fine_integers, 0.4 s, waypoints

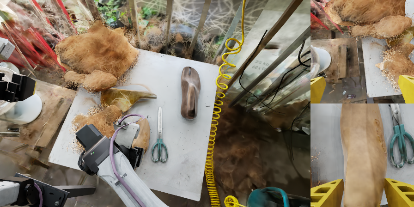R 231 40 76, 30 -12 -95, 4 -99 14, 51. L 282 353 308, 49 0 -87, 0 -100 0, 94. Camera 158 -73 762, 36 12 -93, 31 -95 0
23072,4029,7592,29717,862,4534,5077,28245,35251,30845,30347,45,7955,9440

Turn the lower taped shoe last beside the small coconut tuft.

23709,3816,9008,29550,620,5182,988,28238,35247,30849,30346,43,7954,9440
